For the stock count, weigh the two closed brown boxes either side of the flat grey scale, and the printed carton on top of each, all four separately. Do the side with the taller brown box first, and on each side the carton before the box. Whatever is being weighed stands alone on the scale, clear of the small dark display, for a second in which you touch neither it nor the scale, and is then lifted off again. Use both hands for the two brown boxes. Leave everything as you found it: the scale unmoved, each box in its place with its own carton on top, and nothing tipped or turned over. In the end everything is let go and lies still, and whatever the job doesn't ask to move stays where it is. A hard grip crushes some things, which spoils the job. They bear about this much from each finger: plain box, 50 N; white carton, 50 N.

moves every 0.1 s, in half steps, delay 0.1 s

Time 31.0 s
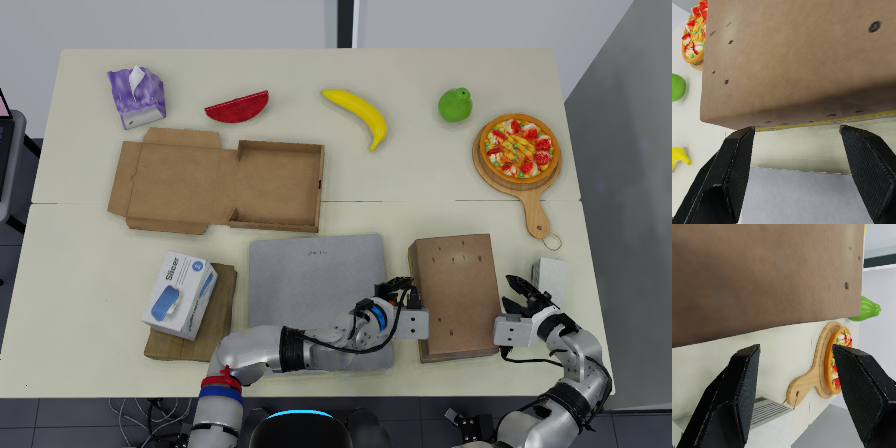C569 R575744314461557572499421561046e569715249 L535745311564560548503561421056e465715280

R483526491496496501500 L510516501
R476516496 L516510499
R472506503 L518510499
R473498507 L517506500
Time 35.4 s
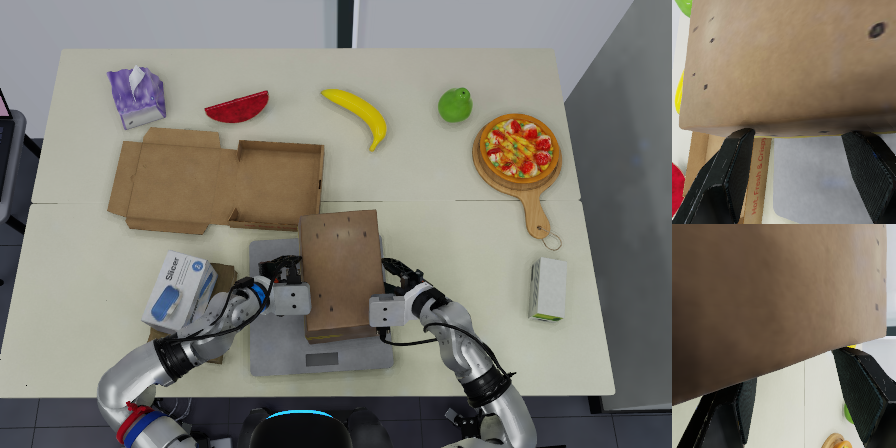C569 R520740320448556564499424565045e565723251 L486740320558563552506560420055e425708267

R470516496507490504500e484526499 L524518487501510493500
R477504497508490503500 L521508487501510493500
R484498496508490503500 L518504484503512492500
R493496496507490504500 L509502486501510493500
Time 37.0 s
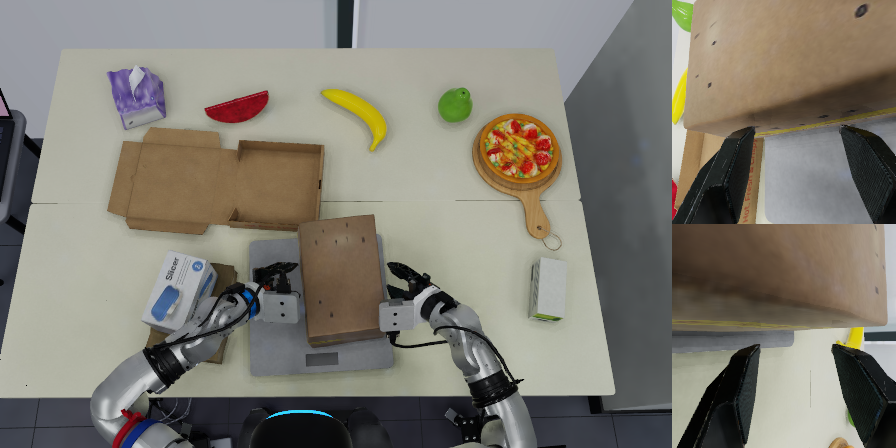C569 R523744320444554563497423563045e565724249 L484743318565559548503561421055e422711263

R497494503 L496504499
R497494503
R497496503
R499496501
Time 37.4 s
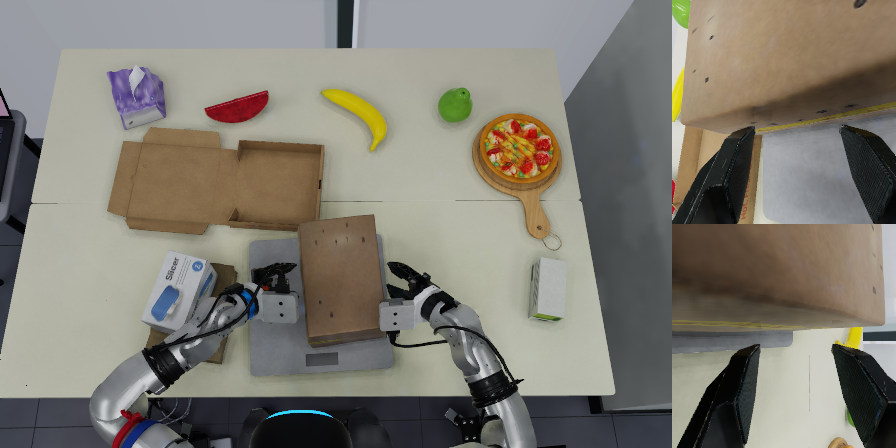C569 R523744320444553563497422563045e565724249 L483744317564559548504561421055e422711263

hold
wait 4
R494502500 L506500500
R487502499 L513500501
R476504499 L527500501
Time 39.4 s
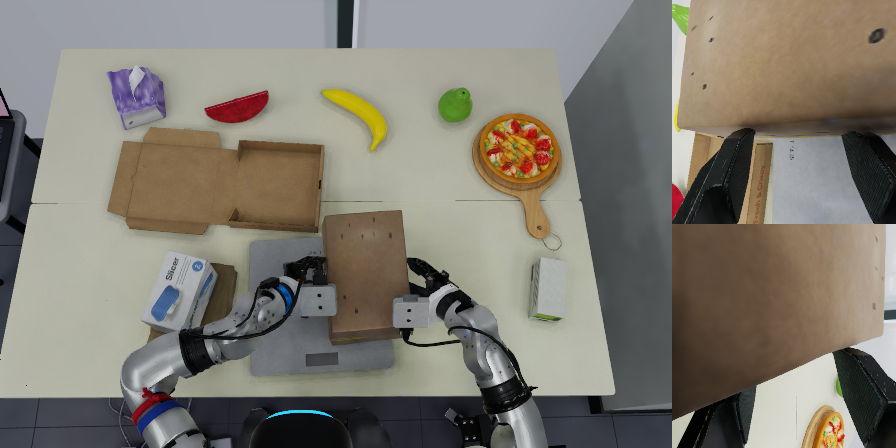C569 R532736319452556567499423564045e568720246 L498736318559563550506559419055e433709274

R555488482503494503500 L608482478506512494500
R555486482504492501500 L609482479506512494500
R557484483504494501500 L609480479506512494500
R557486483506494503500 L609480479507510493500
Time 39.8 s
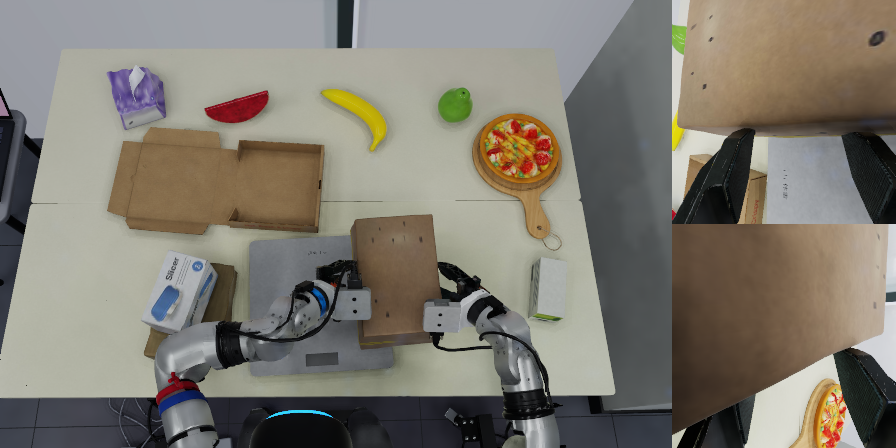C569 R546736317456558568499424564045e570717242 L512737316559564550506558419055e445710279

R557486483506494503500 L610478478507512493500
R558486485506494503500 L613478478507512493500
R558486487507494501500 L610476478509512492500
R557496486506494500500 L610484478509512492500
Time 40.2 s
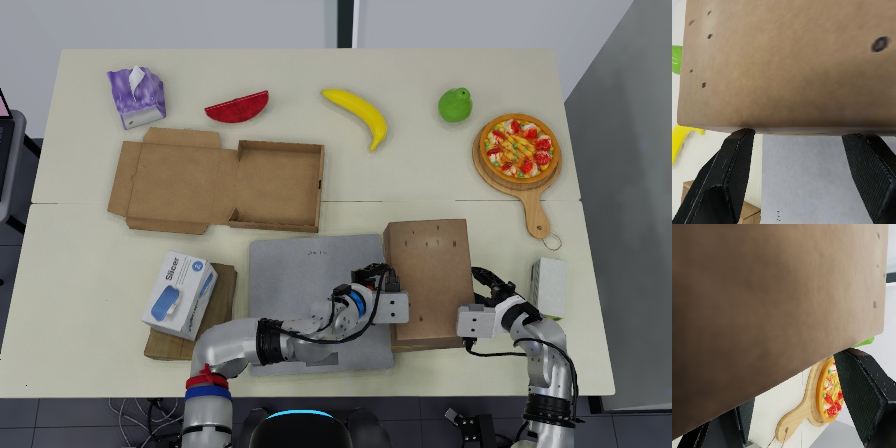C569 R560736315459559570499424565045e571715240 L526737315558565550505558418055e459710281

R552504487506494500500 L606490476509514492500
R530502490504492501500 L583488479510514490500
R509520492504492501500 L562500480510514490500
R496532493504492501500 L550510479510514490500
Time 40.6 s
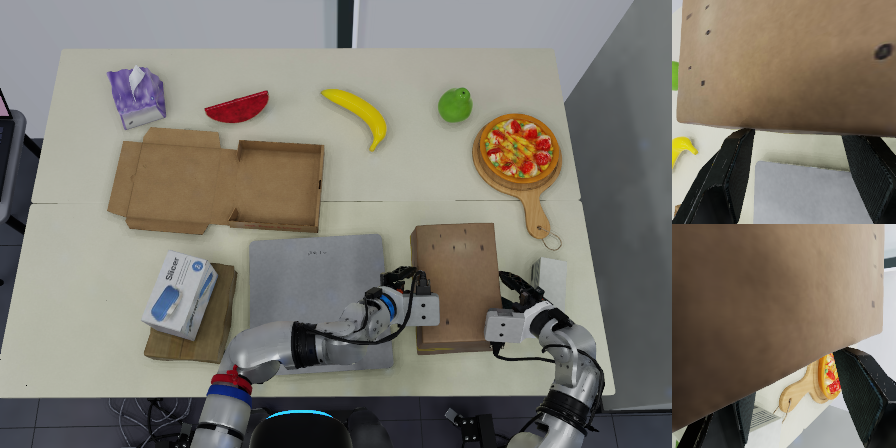C569 R571737313461559571500423564045e571714243 L536740314558565550506558419055e470711280

R492534494504492501500 L545510480509514492500
R486528497503490503500 L540504480509514492500
R483524497503490503500 L537500480510514490500
R482524499501492501500 L535500479510514490500
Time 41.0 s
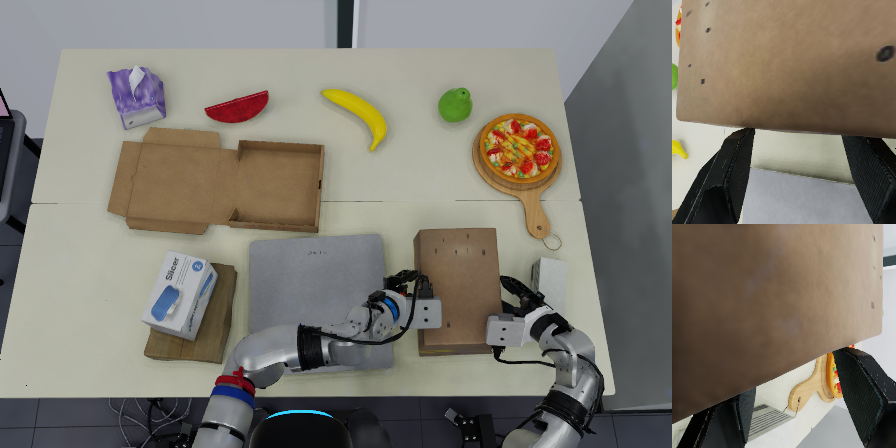C569 R572743313461558571500423563045e570716244 L538745314557565550506558419055e471714279

R482520499501492501500 L535496479509514492500
R482518499501492501500 L535494479509514492500
R483514497503492503500 L537490477509514492500
R483514497503492503500 L537490477509514492500
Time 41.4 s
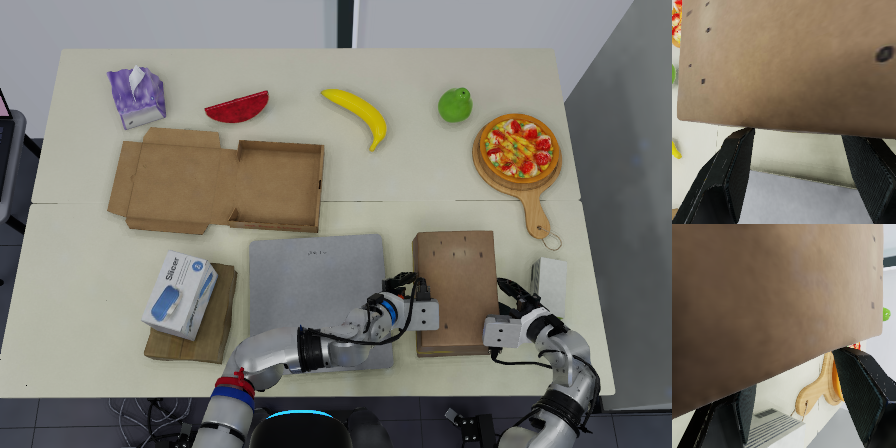C569 R572746313461559571500423563045e569718244 L537749314558564551506558419055e471716278

R480516497501492501500 L535492479509514492500
R480514497501490501500 L535492479507514493500
R476510496500490503500 L534492477504514493500
R475508494500488503500 L531490477504514493500
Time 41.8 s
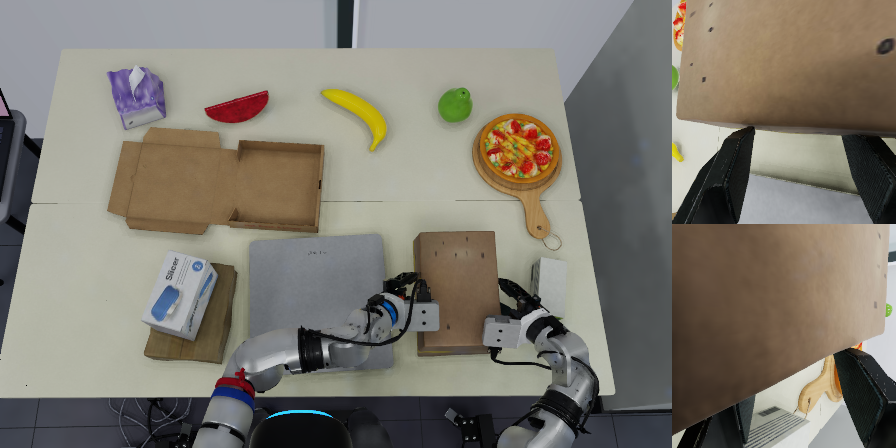C569 R573747313463558572500422563045e569718245 L538749315559563551506560420055e471717278

R475506494500488503500 L531490475504514493500
R475506494500488503500 L531490475503514494500
R475506494500488503500 L531488475504514496500
R475506494500488503500 L531490475504514496500
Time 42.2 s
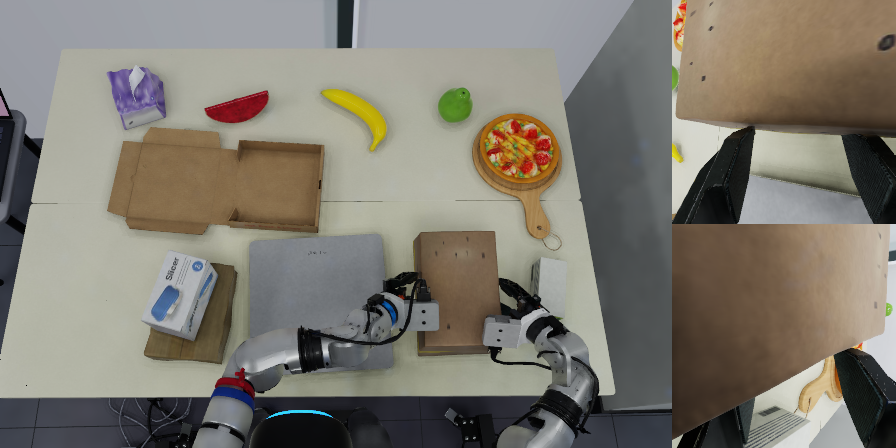C569 R573748313463558572500422563045e569718245 L538750315559562551506560420055e471717278

R475506494500488503500 L531488475503514494500
R475506494500488503500 L531488475503512494500
R477506494500488503500 L526490475503512494500
R483506494500488503500 L521490473503512494500
R497502494501490501500 L509488475503514494500
R513500496500494500500 L497484475503514494500
R533488496499506496500 L480468475503510494500
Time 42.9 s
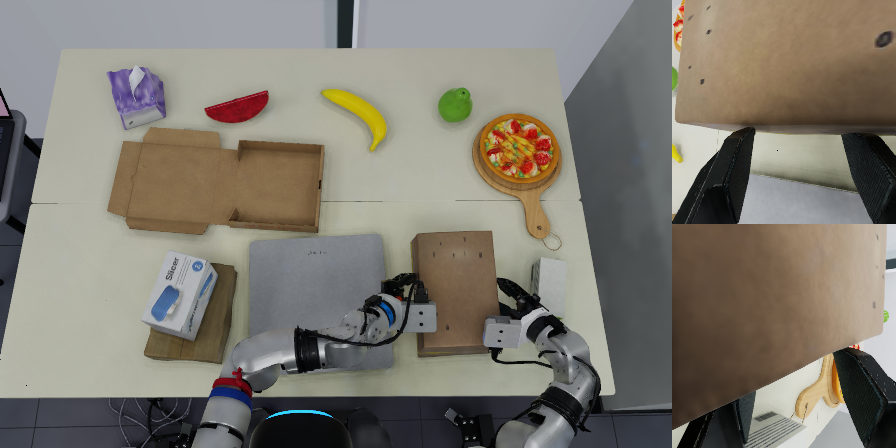C569 R572747314460557572498421561045e569718247 L537749314561561550506560420055e468717278

R547478493497514494500 L462458482503504494500
R545476494497520500500 L443452489501494493500
R535472501501522507500 L442450487500490489500
R530478501501522510500 L449452486499490487500
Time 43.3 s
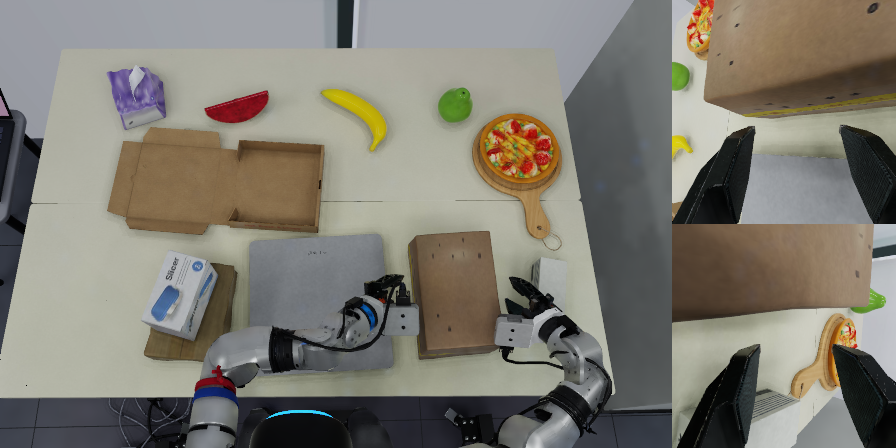C569 R578744313465558574502422562045e569715248 L529743312563559551509559420055e460717279

R523482503503522514500 L443458489499486484500
R518488504504522518500 L438464491500484483500
R517494503503522523500 L428466493500480480500
R511496503503514517500 L455470494501488487500
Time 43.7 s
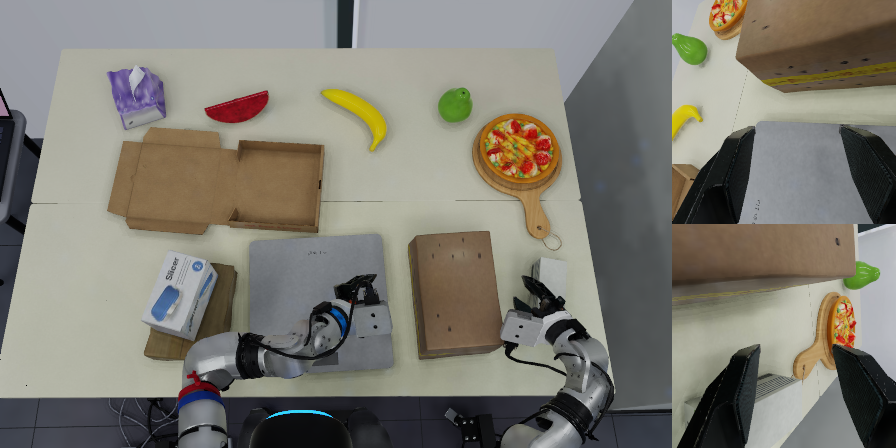C569 R582742313470554578516422560045e570716245 L518737311563554556523556420055e451720278

R513498501503514517500 L453472493500488486500
R516502501503518520500 L442474496501484484500
R516504501503522525500 L426474494500480480500
R513500501501516518500 L452476497503486486500
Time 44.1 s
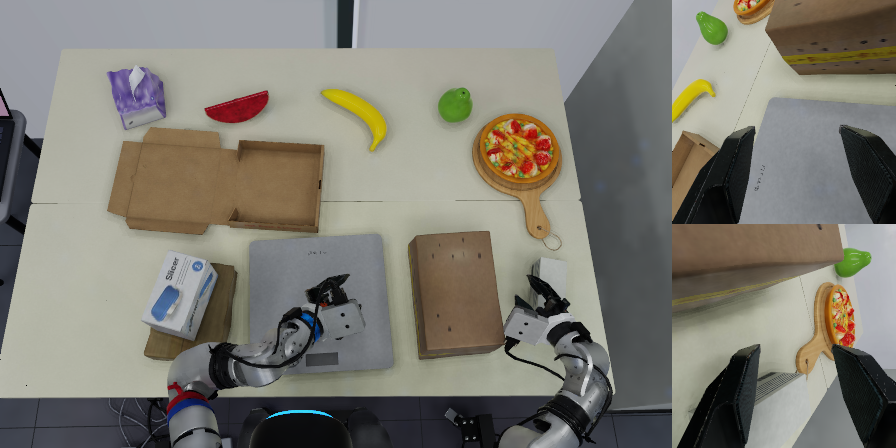C569 R583743314472550582529423557045e569718244 L507734310561550561536551422055e444724274

R513498501503516517506 L452476497501486487510
R516500501503518520506 L442478496499484484510e458506472
R516502501504520524500 L424478494499480482506e444506460
R513498501503514517500 L452482494500488486500
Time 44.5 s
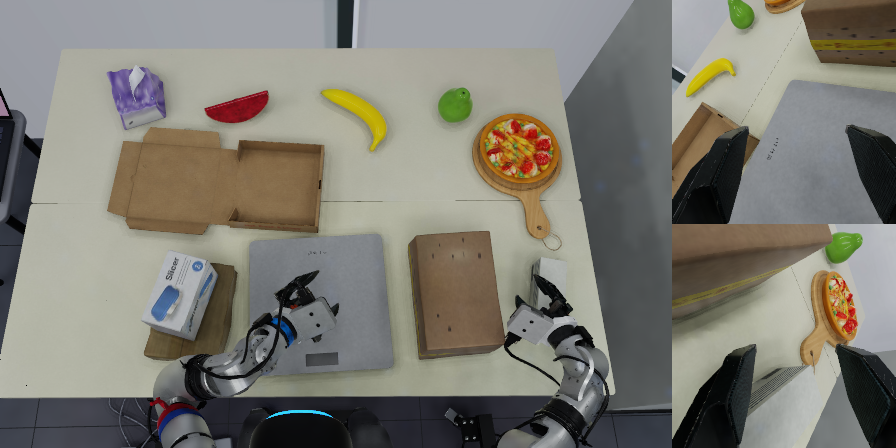C569 R585743314475546585543426552051e569720243 L495731311558545568550547427064e437727269

R514500500503516517507 L459478493500490483508
R514500500503518520507 L445478496499486482508
R516502501503520525500 L425478496497480480500e445494448
R511500503503514517500 L453480496500488486500e458484463
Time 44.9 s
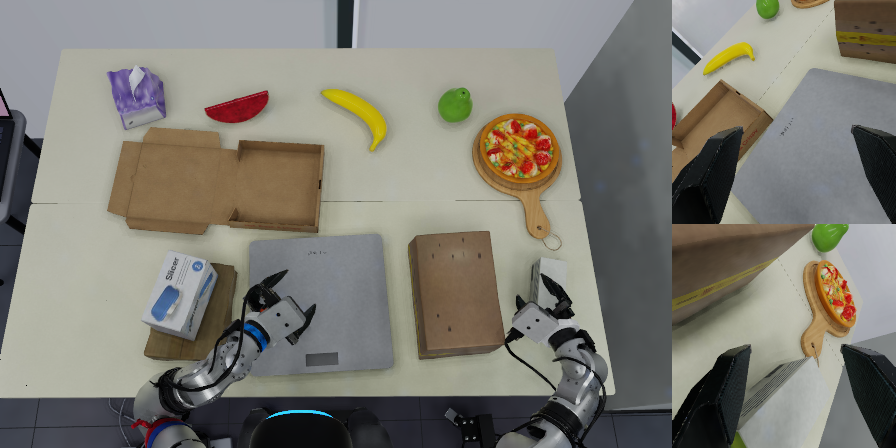C569 R587744315478542588556431546057e568721242 L484728310554541573562540432071e429728262

R513500501503516517508 L456478496500488486507
R514502500503518520508 L448480496499486482507
R516502501503520525500 L425480496497478480500
R513500501501514518500 L452480497500488486500
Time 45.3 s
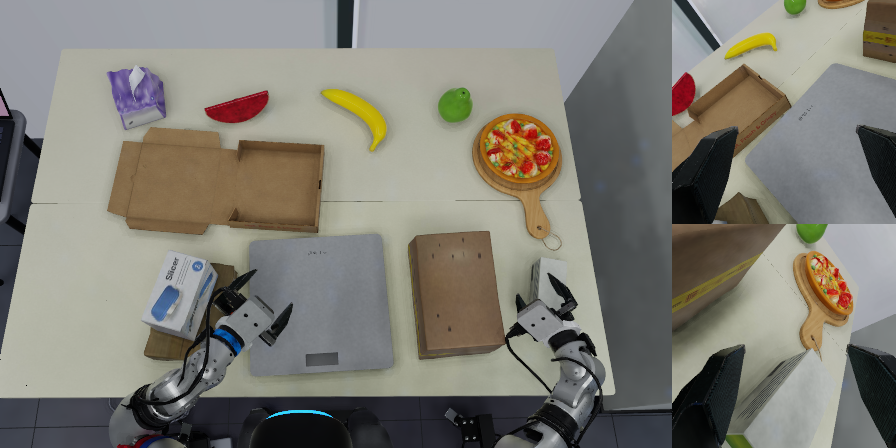C569 R589744315482538591567437539065e568723241 L473725310550537578572533439077e422726254

R514502500501514518507 L453478498500488486500e476488459
R513502501503516520507 L442482498497484483500e476488450
R516504501504520524500 L424482497496478479500
R511502500501514516500 L449480500500486483500
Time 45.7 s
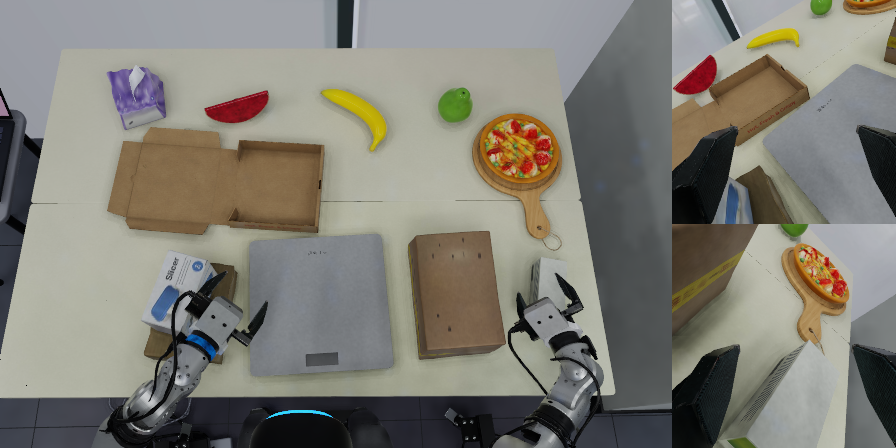C569 R591745316487535593577445532071e567724241 L462723309544534583581525447078e418725245

R511502500501516516506 L446484500500486486500
R513502499501518518506 L435490500497484483500
R514502500503520525500 L418494500494478480500
R516504501503522528505 L417498501496476479500
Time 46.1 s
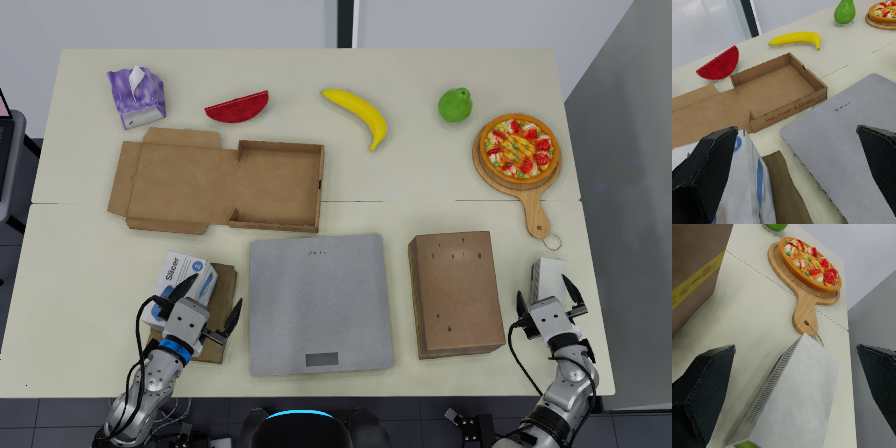C569 R593745316493532594585453523077e566726240 L452720309539531587588515455078e417726238

R516504501504522527500 L422506501496478482500
R516504501503520523500 L432512500496480484500
R511504500501512516500 L455510500499488490500
R511504500500514517500 L465514499499490493500
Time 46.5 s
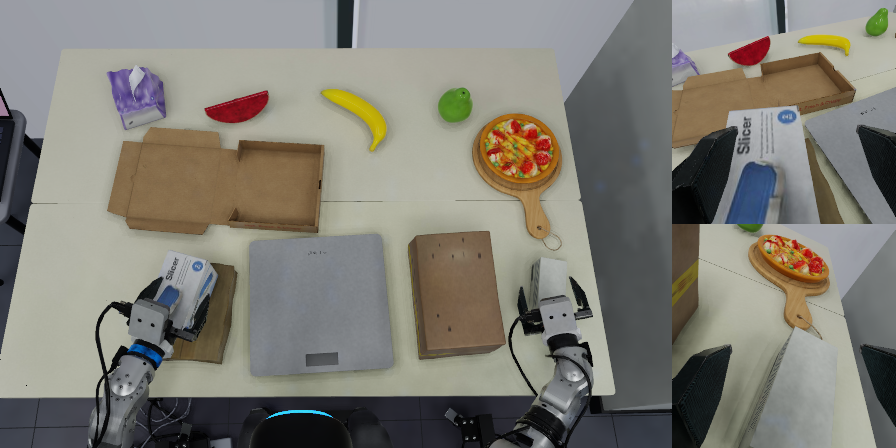C569 R596746316500529596593466511081e565727240 L439720309531529591594504467078e417728233

R511504500501516521500 L470518499497492494500
R511504500501518521500 L472520500497492494500
R510504499501514516500 L480516500496494496500
R511504500503516520500 L489514500
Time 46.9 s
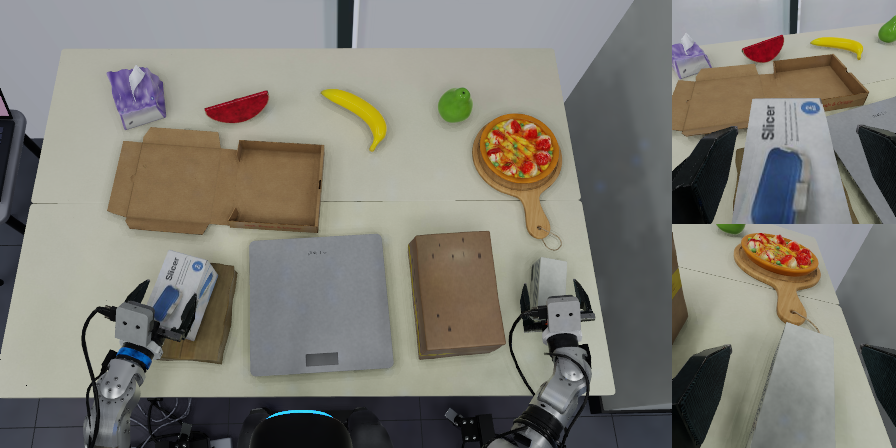C569 R598746317506528596597476501081e565728240 L433722309527527592596500472078e418729230

R514506500503518525500 L497510497
R513506501501518524500 L501512499
R513504501501518524500 L503512497
R513506501503520525500 L503512497
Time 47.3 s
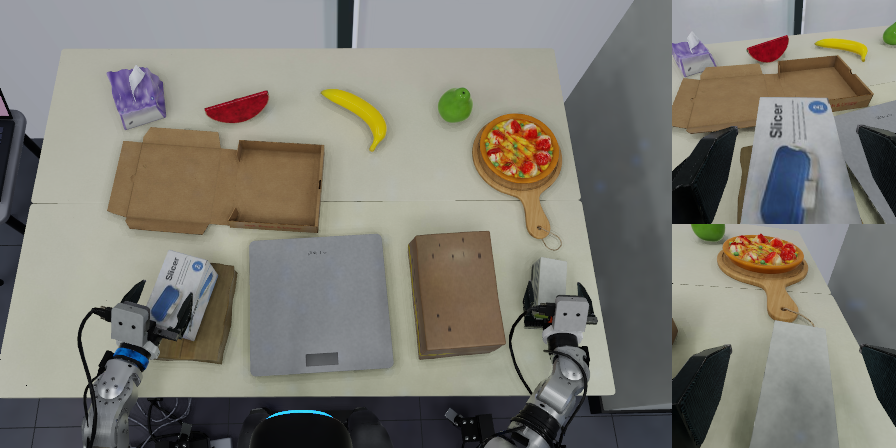C569 R600747317513528595599489490081e564729240 L432722309526527593596499473078e418729230

R510506501501516521500 L503512497
R506504500501512516500 L504510499
R501500501501506507500 L503506500
L503504500
